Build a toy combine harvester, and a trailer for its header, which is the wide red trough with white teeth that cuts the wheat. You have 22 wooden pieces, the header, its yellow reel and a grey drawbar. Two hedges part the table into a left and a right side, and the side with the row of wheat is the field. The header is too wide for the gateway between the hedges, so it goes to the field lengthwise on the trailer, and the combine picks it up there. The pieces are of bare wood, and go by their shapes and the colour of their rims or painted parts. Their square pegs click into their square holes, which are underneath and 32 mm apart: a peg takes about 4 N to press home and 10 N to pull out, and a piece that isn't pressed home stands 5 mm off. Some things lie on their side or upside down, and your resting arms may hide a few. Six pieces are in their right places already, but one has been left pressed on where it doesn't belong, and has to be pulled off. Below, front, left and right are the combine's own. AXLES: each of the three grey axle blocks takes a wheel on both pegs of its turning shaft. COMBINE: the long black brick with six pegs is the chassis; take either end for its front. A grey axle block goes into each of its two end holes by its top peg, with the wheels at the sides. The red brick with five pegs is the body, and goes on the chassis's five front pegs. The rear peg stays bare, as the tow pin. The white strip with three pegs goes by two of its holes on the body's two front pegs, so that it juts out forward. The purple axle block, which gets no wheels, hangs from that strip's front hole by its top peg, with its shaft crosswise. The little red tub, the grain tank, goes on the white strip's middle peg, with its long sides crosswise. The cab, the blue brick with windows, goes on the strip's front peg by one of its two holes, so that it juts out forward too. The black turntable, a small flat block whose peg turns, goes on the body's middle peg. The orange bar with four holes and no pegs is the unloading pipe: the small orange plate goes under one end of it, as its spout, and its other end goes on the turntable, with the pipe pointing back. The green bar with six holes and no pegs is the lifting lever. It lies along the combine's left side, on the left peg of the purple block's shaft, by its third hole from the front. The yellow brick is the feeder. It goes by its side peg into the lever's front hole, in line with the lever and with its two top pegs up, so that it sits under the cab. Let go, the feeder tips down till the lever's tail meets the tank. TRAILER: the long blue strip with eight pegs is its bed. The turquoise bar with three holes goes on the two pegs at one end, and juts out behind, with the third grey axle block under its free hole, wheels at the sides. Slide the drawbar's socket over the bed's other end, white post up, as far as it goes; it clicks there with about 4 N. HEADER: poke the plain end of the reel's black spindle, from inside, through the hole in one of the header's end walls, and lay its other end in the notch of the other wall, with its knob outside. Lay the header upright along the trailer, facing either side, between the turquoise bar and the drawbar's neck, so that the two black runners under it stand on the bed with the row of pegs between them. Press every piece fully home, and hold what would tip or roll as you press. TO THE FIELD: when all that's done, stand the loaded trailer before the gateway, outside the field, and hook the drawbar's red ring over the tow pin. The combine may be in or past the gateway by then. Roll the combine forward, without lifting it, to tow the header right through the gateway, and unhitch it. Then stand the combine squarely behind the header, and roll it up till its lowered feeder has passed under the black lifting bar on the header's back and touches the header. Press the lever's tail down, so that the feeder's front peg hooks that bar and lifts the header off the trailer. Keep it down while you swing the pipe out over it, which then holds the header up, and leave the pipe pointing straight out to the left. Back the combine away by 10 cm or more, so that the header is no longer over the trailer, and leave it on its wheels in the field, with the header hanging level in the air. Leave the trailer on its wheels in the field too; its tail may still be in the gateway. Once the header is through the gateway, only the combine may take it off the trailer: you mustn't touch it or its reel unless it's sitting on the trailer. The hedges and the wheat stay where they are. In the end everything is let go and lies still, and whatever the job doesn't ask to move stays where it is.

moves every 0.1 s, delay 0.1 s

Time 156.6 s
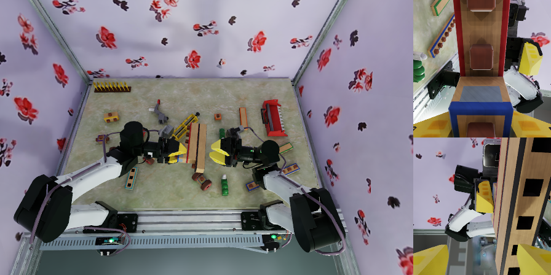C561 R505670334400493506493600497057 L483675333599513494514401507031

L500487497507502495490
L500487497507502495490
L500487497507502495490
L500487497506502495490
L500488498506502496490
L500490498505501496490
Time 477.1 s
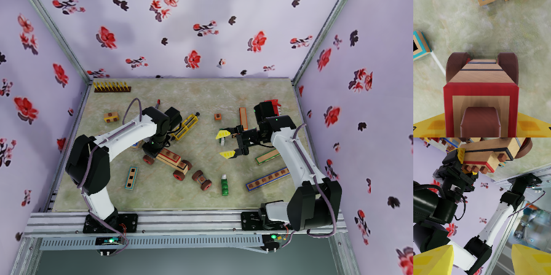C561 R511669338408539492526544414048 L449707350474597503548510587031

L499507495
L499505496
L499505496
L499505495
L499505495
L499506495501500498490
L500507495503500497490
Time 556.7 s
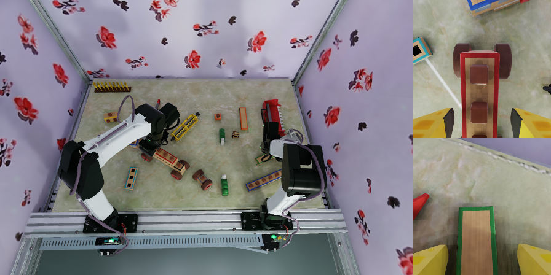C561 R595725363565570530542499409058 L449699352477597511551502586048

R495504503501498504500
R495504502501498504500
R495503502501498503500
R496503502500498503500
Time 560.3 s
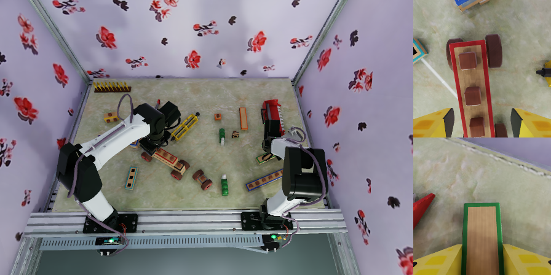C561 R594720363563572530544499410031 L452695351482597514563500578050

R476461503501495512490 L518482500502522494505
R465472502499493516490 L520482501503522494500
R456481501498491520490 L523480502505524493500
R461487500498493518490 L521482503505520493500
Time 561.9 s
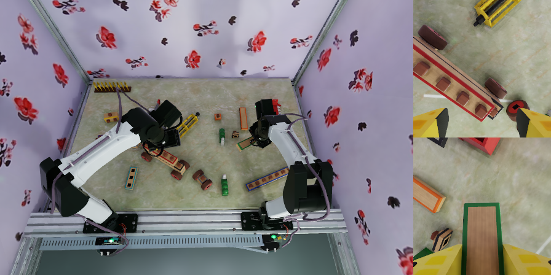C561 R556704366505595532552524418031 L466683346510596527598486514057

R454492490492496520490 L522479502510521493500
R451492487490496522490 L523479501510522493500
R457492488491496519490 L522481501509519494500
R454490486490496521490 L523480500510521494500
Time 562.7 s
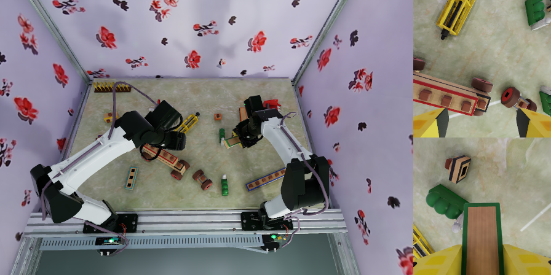C561 R535701361474595518549529418031 L473676344524591533596482478057

R459487483488497519490 L521483499510519494500
R456485480487497520490 L522482499511520494500
R454482478485497521490 L523481498513522494500
R461484481487497518490 L521482498511519494500
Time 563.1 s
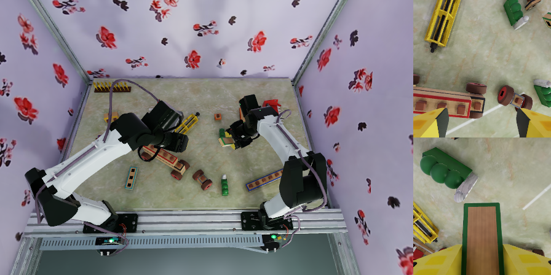C561 R524699357459591508546528416031 L476672343533588535589483459057

R459482479484497520490 L521480497513520494500
R456480476482497521490 L523478497514522494500
R451477472479496523490 L525476495516525494500
R449475470478496524490 L526474495518526493500
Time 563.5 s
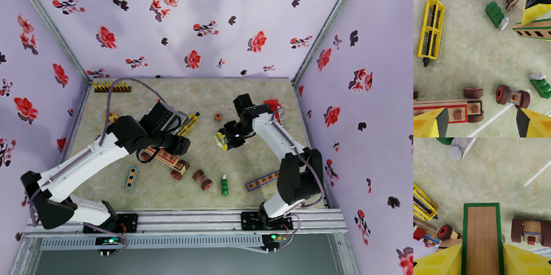C561 R515696354447585498544525414031 L479669341539585536582486444057

R462478475482497519490 L522478497514520493500
R466479477481498518490 L521479497514519493500
R468479478481498517490 L521480498514518494500
R468479478481498517490 L521480497514518494500
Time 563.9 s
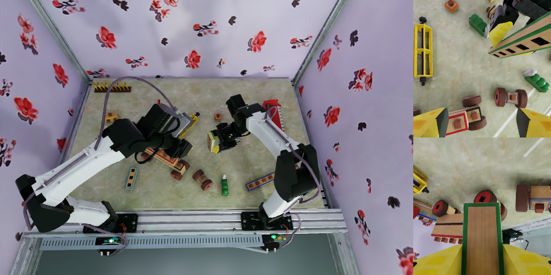C561 R505693349435574484542518411031 L482666339548580537569493428057

R475481481485498513490 L519481498511514493500
R478484482486498512490 L519481498511514493500
R479486483487498512490 L519482498512514493500
R479489483486498512490 L519482497512514493500
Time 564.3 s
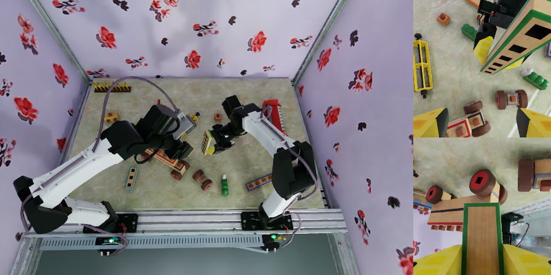C561 R500692346431568478542514410031 L484664338552577537561497421057

R480490484487498511490 L519481497511513493500
R483491487489498510490 L517481499510511493500
R486492489491498509490 L518483499510511493500
R489492491493498508490 L520485499511512492500
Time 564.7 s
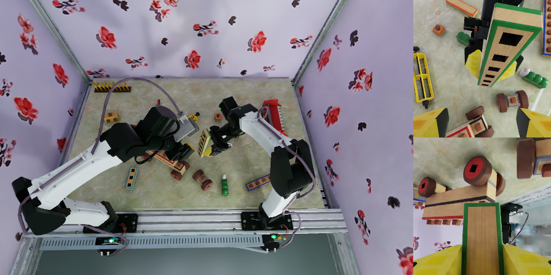C561 R497691344428564473542509410031 L485663337555575537554502416057

R490492491494498507490 L521486499512513492500
R490492492494499507490 L520486499511512492500
R491492492494499507490 L518484500509509492500
R491492492494498507490 L516483501507507492500
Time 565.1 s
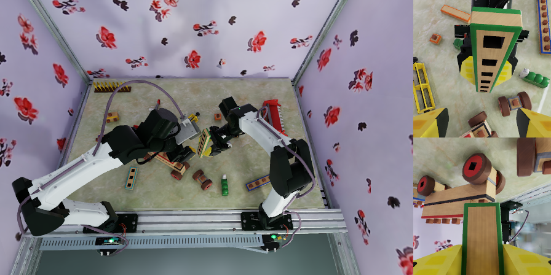C561 R497691344427563472542509410031 L488664337559572537547508412057

R491493492495498506490 L514483501506505493500
R491493492495498506490 L513484500505504493500
R491493492495498506490 L512484500504504493500
R491493492495498506490 L512484501504504493500
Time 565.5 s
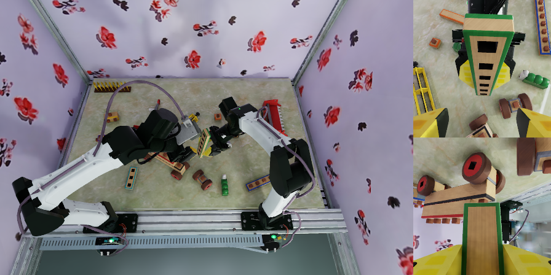C561 R497691344427562472542508410031 L488663337559571537545508411057

R491493492495498506490 L512484501504504493500
R491492492495498506490 L512484501504504493500
R491493492495498506490 L511484501504503493500
R492493493495499506490 L511484502504503493500
R493493494496499505490 L510485502504503494500
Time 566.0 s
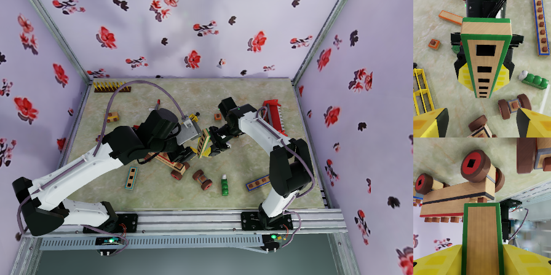C561 R496691343427562471542508410031 L489663337560571537545508411057

R494494494496499505490 L509486501504503494500
R494494494496499505490 L509486501504503494500
R494494494496499505490 L509486502504502494500
R494494494496499505490 L508487501504502494500
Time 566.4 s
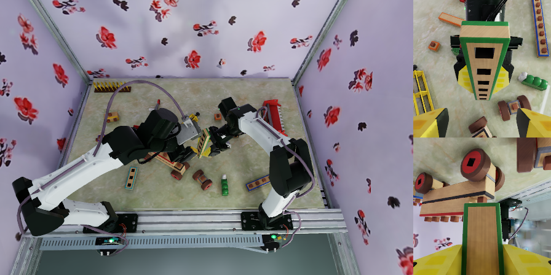C561 R496691343426561471542508410031 L489663337561570537544508411057

R494494494496499505490 L508487501503502495500
R494494494496499505490 L508488501503502495500
R495495495497499504490 L508488501503502495500
R497497496498499502490 L508488501503502495500
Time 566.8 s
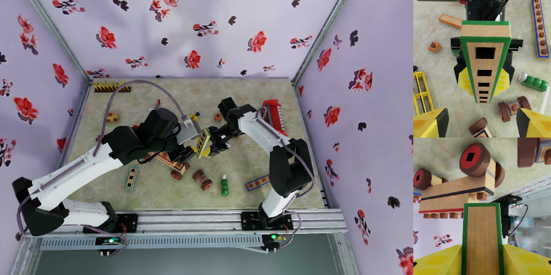C561 R495690342425559470543508410031 L489662337561570537544508411057

R499499498 L508489501503502495500
L508489501503502495500
L507489501503502496500
L506491500502502496500
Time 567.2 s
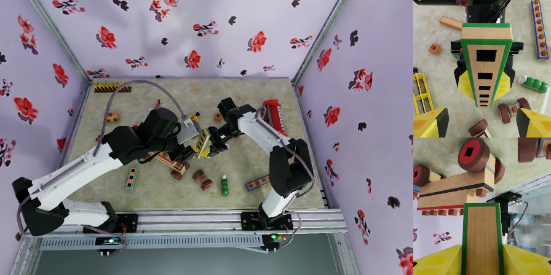C561 R495689342424558469543508410031 L490662337562569537544508411057

L506491500502502496500
L506491500502502496500
L506491500502502497500
L505491501502501497500
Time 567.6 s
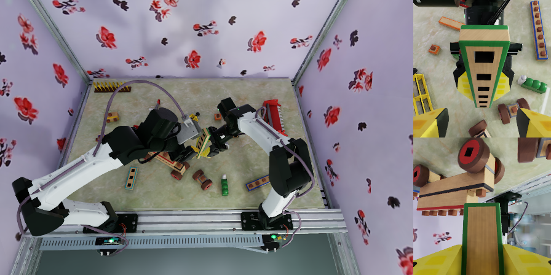C561 R494689342424558469543507410031 L490662337562569537544508411057

L505491501503501497500
L505491501502501497500
L505491501502501497500
L505491501502501497500
L505491501502501497500
L509497504503501496500
L513503507503501495500
L515509509503501495500
L515516508501501496500
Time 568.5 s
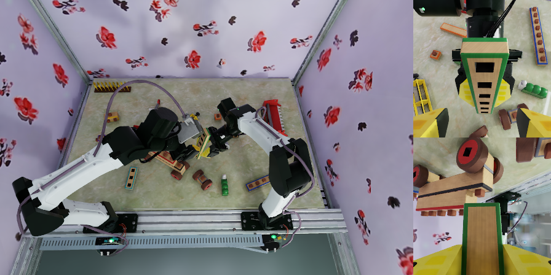C561 R495689342425557468543507410031 L492661338565566538544509411058

L514517508
L512514507
L511515507
L511517506
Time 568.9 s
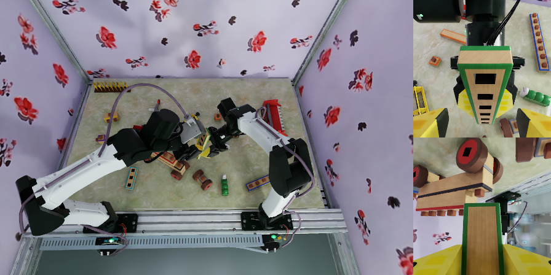C561 R495689342425557468543507410031 L494662339567563539544509410058

L511520506
L510520506
L510519505
L510519505
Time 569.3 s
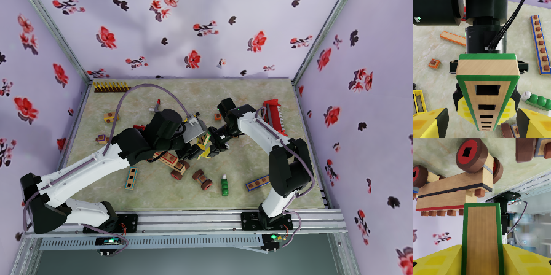C561 R495689342425557468543507410031 L496664341568562539544509410058

L508517504
L506516503
L505515502
L504515502
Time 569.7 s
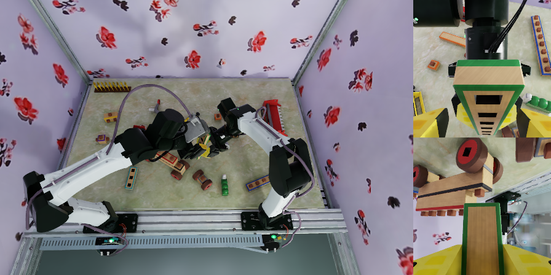C561 R495689342425557468543507410031 L497664341568562539543509410058

L504515501498500502500
L504516501498500502500
L504516501498500502500
L503515502498500502500
L503514502498500502500
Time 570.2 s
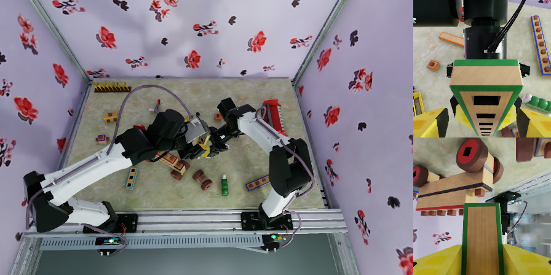C561 R495689342425557468543507410031 L497665341568562539543509410058

L503514502498500502500
L503514502498500502500
L503514502498500502500
L503514502498500502500
L503513502498500502500
L502509501
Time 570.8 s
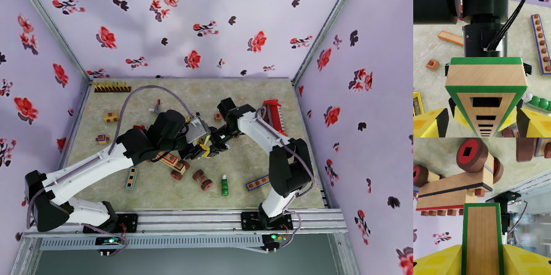C561 R495689342425557468543507410031 L498666341568563539543509410058

L501504500
hold
hold
L500500500499500500460
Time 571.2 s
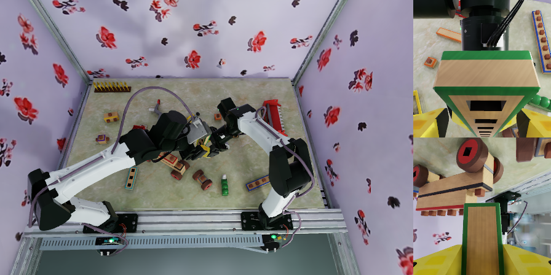C561 R495689342425557468543507410031 L498668342567564538543509410058

L500500500499500500460
L500500500499500500463
L499500502500499500470
L499500502500499500470
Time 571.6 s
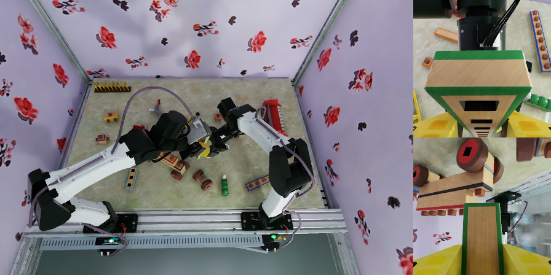C561 R495689342425557468543507410031 L498668341568564537542508410031

L499500502500499500470
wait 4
R500500500500500500518
R500500500500500500518
R500500500500500500516
hold
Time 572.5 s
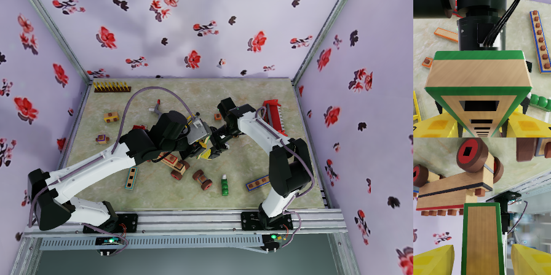C561 R495689342424557468543507410047 L498668341568564537542508410031

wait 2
R505496502
R510492504
R517488507
R522487508
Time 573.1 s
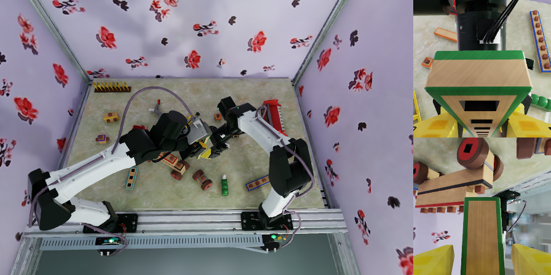C561 R495687342425557468544508411048 L498668341568564537542508410031

R524488508
R523489505497500499500
R516494500497500499500
R511498498497500499500
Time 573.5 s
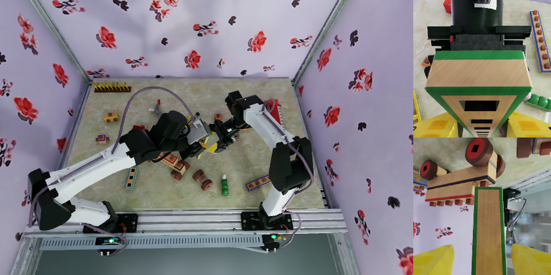C561 R500683346424557469544510410048 L498668341568564537542508410031

R507501496497500499500
R506501498
R505501500
R505501500498502499500
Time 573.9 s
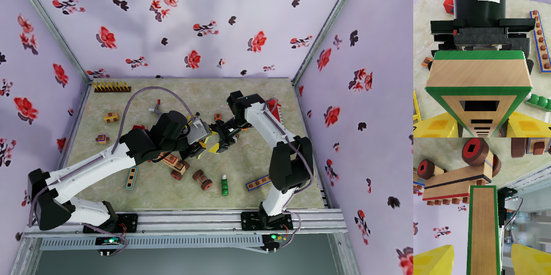C561 R501682345425557468545509411048 L498668341568564537542508410031

R505501501498502499500
R505501501498502499500
R505501501498502499500
R505501501498502499500
R505501501498502499500
R504501501
R503501500
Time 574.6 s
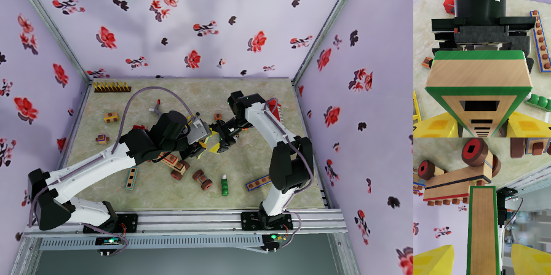C561 R502682345424557468544508411048 L498668341568564537542508410031

hold
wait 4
L493487503501499503490
L486473507502498505490
L473471512503496510490
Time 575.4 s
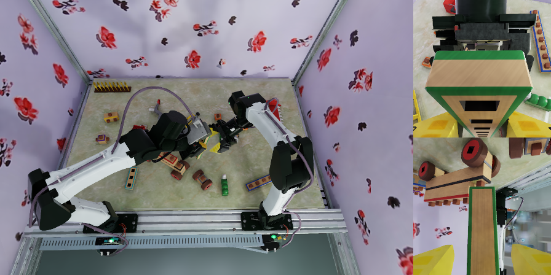C561 R503682345424557468544507410048 L498667341567564537542508410031

L461475518505495514490
L454490517504495517490
L450503514502496521490
L449507512501497522490
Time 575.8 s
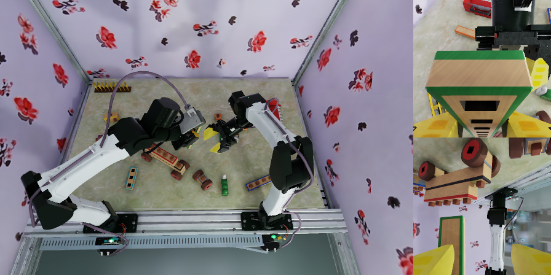C561 R503682345424557468544507410048 L490660347559568544547516413031

L451506511502497521490
L451508510501498521490
L450510509501498522490
L451509508500498521490
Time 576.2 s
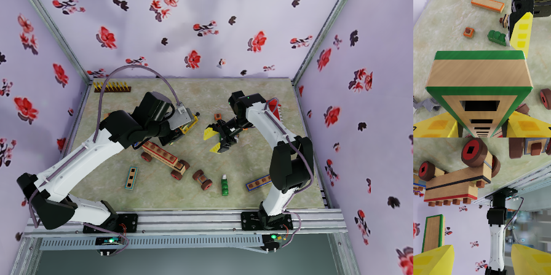C561 R503682345424557468544507410048 L475663352542577548547527416031

L450509507500499521490
L450510505499499521490
L451509503498500521490
L451511501497500521490
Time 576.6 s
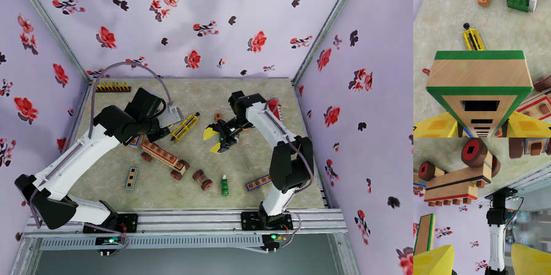C561 R503682345424557468544507410048 L463666356528583549545534417031

L449513499495501522490
L451513497495501521490
L449516495493501522490
L449519492491501522490
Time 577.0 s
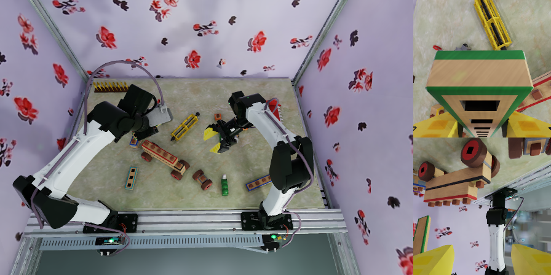C561 R503682345424557468544507410048 L451668358513586549540540418031

L450521490490502522490
L449524487487502522490
L449525485486503522490
L452523484486502521490
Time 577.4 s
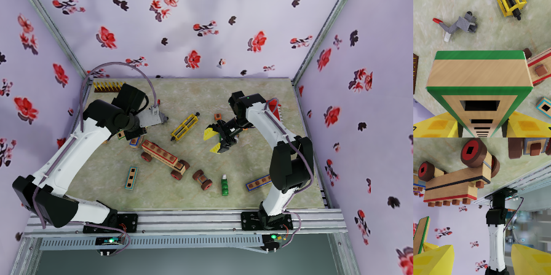C561 R503682345425557468544507410048 L438673359499589545534542416031

L452524482485503521490
L451524481484503521490
L454523481483503519490
L454524479482504519490
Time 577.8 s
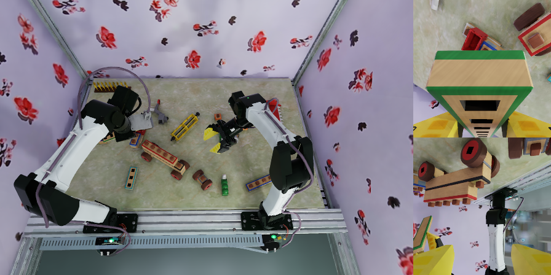C561 R503682345425557468544507410048 L426679358484592537528540413031

L454525477481504519490
L457524476481504517490
L457525476480504517490
L458527476479505516490
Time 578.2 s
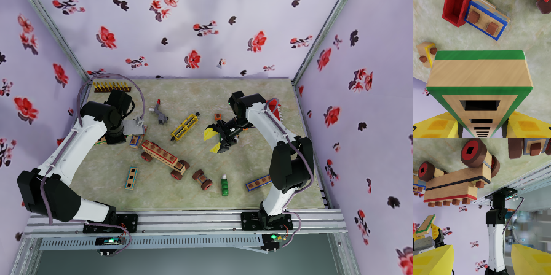C561 R503682345425557468544507410048 L414685356472592527522533408031

L461527476479505515490
L463530477480505514490
L465531479481505512490
L466532480481505511490
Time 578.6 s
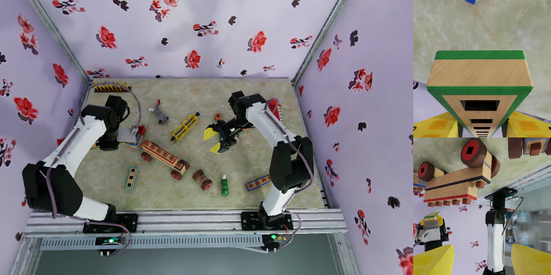C561 R503682345425557468544507410048 L403696351461591512516520403031

L470535482483504510490
L476535484485504509490
L481532485487504507490
L483525487489504506490
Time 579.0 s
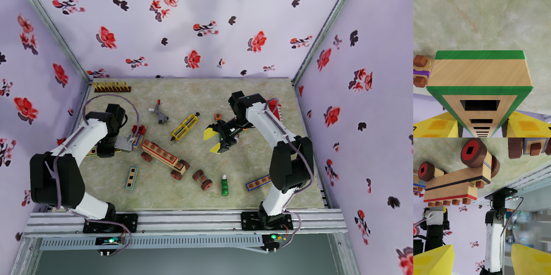C561 R503682345425557468544507410048 L397707349456590503514510401031

L486520489491503505490
L489517489492502504490
L491515488492502504490
L492513486492502503490
